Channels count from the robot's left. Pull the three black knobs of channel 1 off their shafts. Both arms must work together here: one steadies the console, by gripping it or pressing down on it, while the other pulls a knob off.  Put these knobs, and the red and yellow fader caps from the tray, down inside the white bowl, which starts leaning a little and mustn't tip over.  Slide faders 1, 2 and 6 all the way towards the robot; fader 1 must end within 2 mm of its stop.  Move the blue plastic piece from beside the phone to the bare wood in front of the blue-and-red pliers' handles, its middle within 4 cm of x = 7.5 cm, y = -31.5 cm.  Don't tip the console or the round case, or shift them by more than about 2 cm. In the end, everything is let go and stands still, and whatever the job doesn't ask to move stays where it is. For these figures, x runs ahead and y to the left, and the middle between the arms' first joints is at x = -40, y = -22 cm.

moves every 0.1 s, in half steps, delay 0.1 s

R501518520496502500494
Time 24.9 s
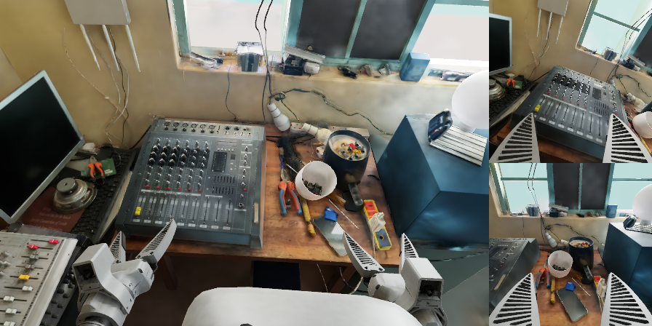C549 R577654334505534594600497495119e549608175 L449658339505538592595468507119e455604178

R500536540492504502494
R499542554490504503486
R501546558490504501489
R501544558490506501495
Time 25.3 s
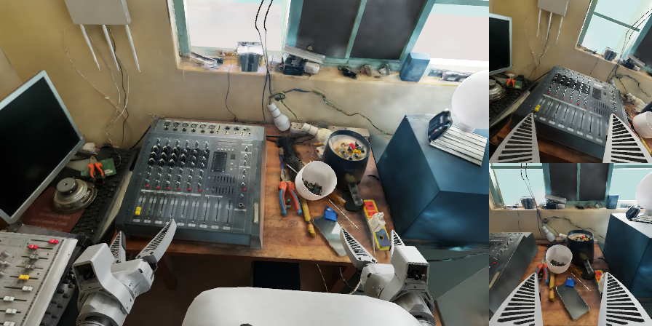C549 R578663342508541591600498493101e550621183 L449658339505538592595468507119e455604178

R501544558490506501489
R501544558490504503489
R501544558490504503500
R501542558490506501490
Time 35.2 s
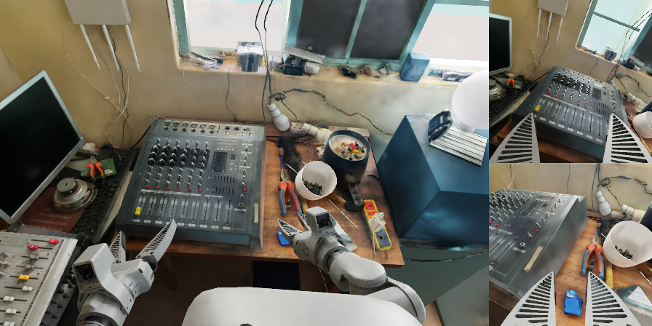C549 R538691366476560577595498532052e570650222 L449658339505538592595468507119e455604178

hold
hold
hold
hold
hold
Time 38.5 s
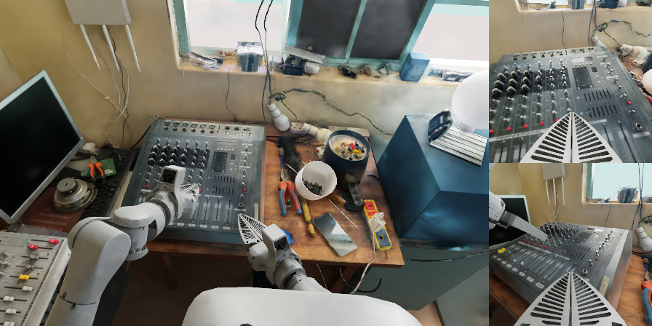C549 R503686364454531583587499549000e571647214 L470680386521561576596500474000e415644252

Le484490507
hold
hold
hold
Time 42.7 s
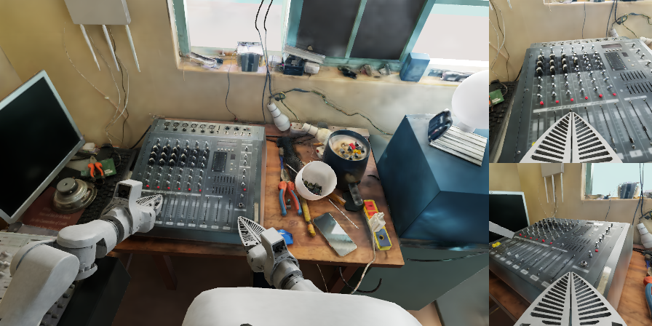C549 R503693367454530584587498549000e570648216 L443687380519561577597500476000e398629236

R502508496 L458520508
R500506498 L480532501
R500506498 L492532496
R502508496 L496526494
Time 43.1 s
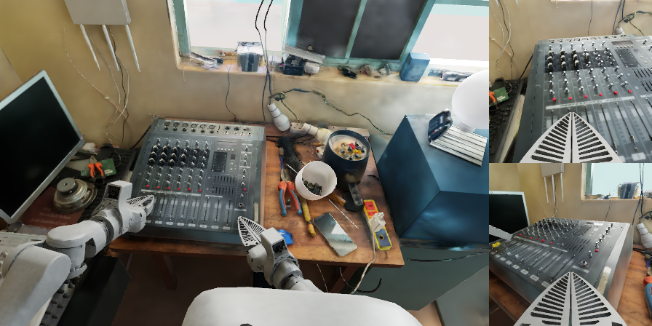C549 R503693367454530584587498549000e570648216 L436692381518561577597500477000e397627235

R502508496 L497518484
R500508496 L495512476
R500506498 L494510472
R502506498 L496506472
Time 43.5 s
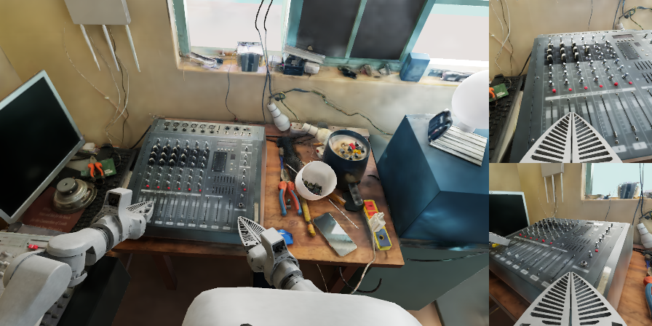C549 R503693367454530584587498549000e570648216 L436694378518561577597500477000e397626233

R502508496 L497506476
R500508496 L497504482
R500506498 L497504488
R502506498 L495504490
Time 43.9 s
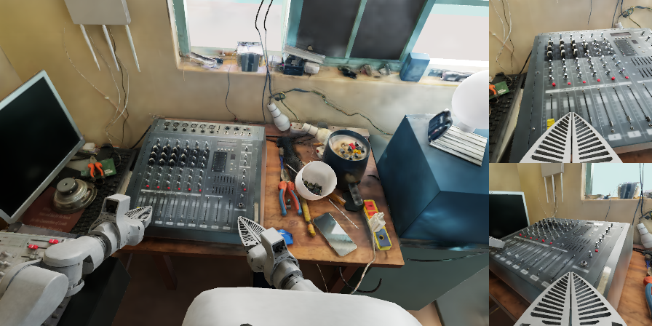C549 R503693367454530584587498549000e570648216 L436695375518561577597500477000e397625229

R502508496 L496500494
R500508496 L498498498
R500506496 L498484504
R502508496 L496470508
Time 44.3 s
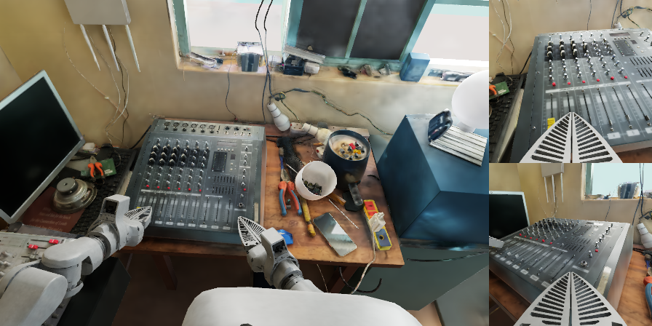C549 R503693367454530584587498549000e570648216 L436694374518561577597500477000e397625229

R502508498 L481464521500496502500
R500506498 L468468528500492502500
R500508496 L464484530500490500500e509518520
R502508496 L464502528500490500500
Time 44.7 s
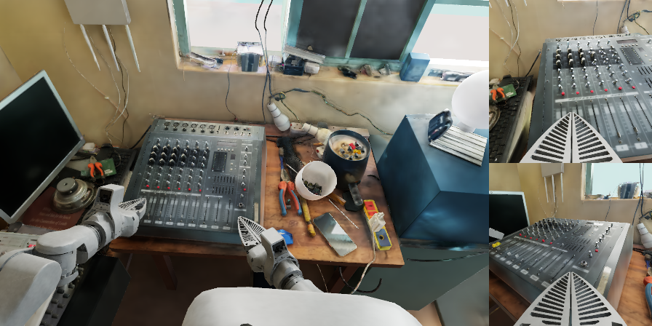C549 R503693367454530584587498549000e570648216 L431688378515561577598501480000e397626232

R502508496 L475520513
R500506498 L490530501
R500506498 L493524488
R502508496 L495516478
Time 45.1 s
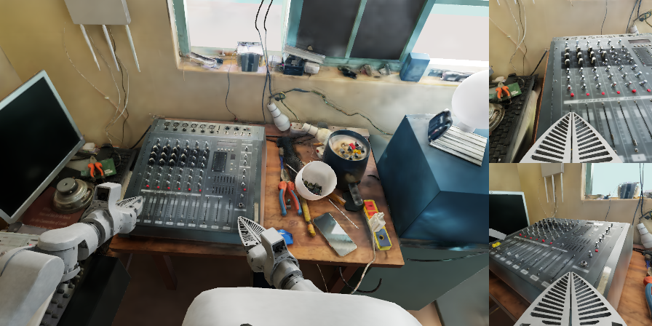C549 R503693367454530584587498549000e570648216 L428692380513561578599500484000e398628233

R502508496 L495510476
R500508496 L495504480
R500506498 L495504484
R502506498 L495504488
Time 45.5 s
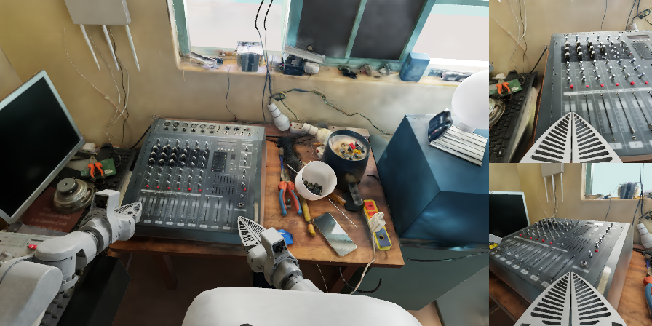C549 R503693367454530584587498549000e570648216 L428693377513561578599500484000e398627229

R502508496 L498502492
R500508496 L498502494
R500506498 L496492502
R502506498 L497480510
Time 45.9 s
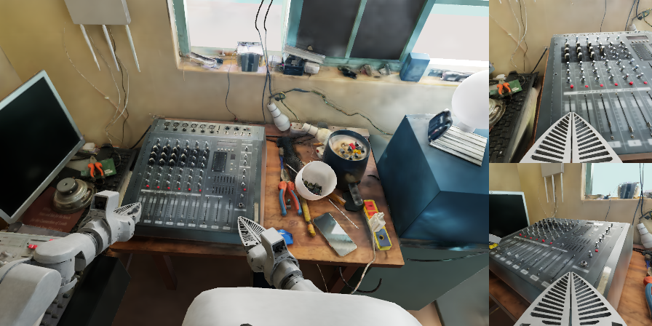C549 R503693367454530584587498549000e570648216 L427693377513561578599500484000e398627229

R502508496 L499470516
R500508496 L501464518
R500506496 L501468516
R502506498 L499474514
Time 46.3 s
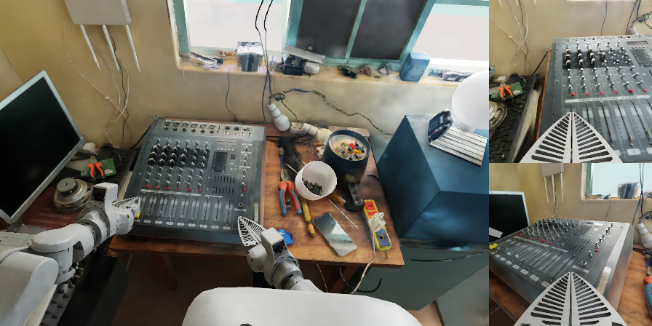C549 R503693367454530584587498549000e570648216 L427688379512562578599500484000e398627232

R502508498 L499478512
R500508496 L498482508
R500508496 L500484506
R502508496 L500486506
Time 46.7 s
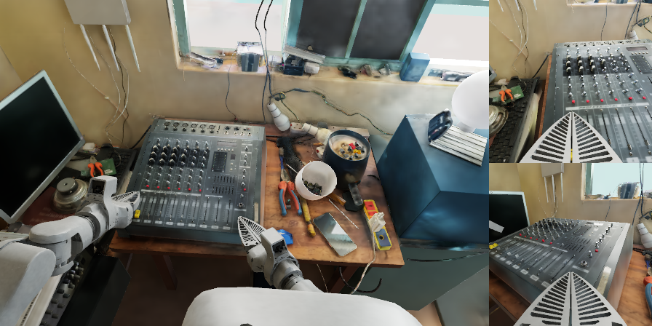C549 R503693367454530584587498549000e570648216 L427684381512561578599500484000e397628234

R502508496 L500488506
R500506498 L498488506
R500506498 L498488504
R502508496 L498490504
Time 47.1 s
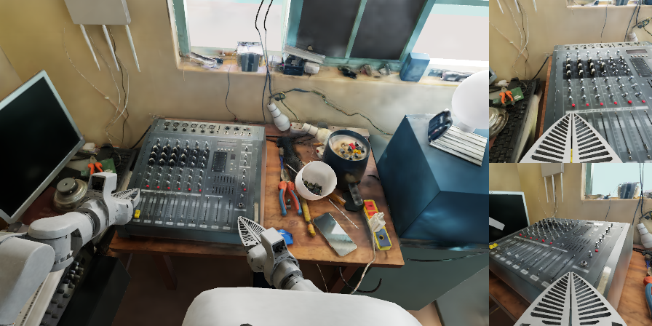C549 R503693367454530584587498549000e570648216 L427682382512561578599500484000e397628235

R502508496 L500494502
R500508496
R500506498
R502506498
R502508496
R500508496
R500506498
R502506498
R502508496
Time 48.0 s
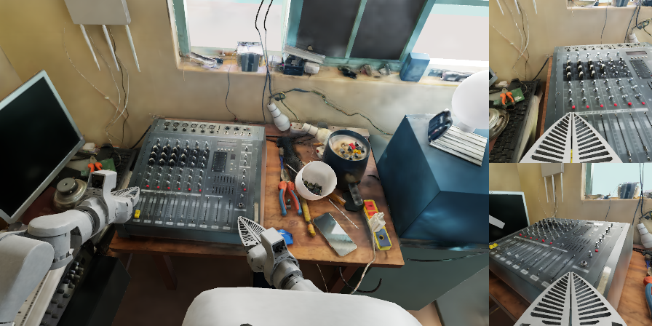C549 R503693367454530584587498549000e570648216 L427681383512561578599501484000e397629237

R500508496
R500506496
R502506498
R502508498
R500508496 L502494528496498500514
R500508496 L505486558490496501509
R502508496 L503484548494496500506
R502508496 L501478554496496502515
R500506498 L507486562492496500516e497494594
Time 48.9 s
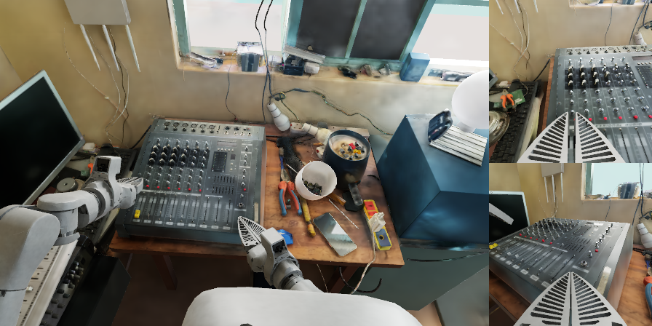C549 R503693367454530584587498549000e570648216 L428680391509566574599501487015e398631252

R500506498 L506476574492494500509e498486606
R502508496 L494478576494494502500
R502508496 L500480580496496502500
R500508496 L501486556
